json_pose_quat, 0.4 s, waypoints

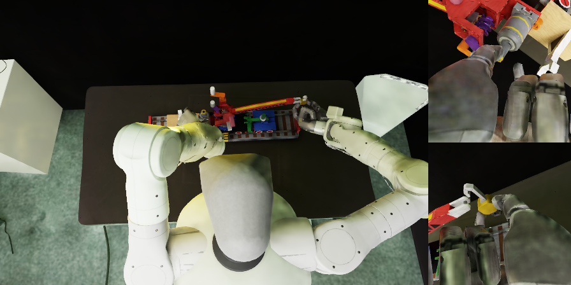R 525 -309 159, 98 9 -20, 14 -96 25, 21, tips -30 -82 197, -27 -109 198, -15 -76 99, 4 -80 92, 22 -87 79. L 474 89 204, 40 -32 -86, 45 88 -12, 28, tips -34 86 195, -32 121 194, -12 79 97, 5 80 91, 24 86 80. Camera 3 52 1301, 32 -1 -95, -7 -100 -1
{"right": {"position": [0.525, -0.309, 0.159], "rotation": [0.055, 0.764, 0.135, 0.628], "gripper": 0.021, "thumb": [-0.030, -0.082, 0.197], "index": [-0.027, -0.109, 0.198], "middle": [-0.015, -0.076, 0.099], "ring": [0.004, -0.080, 0.092], "little": [0.022, -0.087, 0.079]}, "left": {"position": [0.474, 0.089, 0.204], "rotation": [0.240, 0.211, 0.941, -0.115], "gripper": 0.028, "thumb": [-0.034, 0.086, 0.195], "index": [-0.032, 0.121, 0.194], "middle": [-0.012, 0.079, 0.097], "ring": [0.005, 0.080, 0.091], "little": [0.024, 0.086, 0.080]}}

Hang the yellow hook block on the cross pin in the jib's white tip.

{"right": {"position": [0.524, -0.304, 0.157], "rotation": [0.041, 0.758, 0.142, 0.636], "gripper": 0.006, "middle": [-0.015, -0.076, 0.100]}, "left": {"position": [0.475, 0.089, 0.204], "gripper": 0.030, "thumb": [-0.034, 0.086, 0.194], "index": [-0.032, 0.120, 0.193]}}
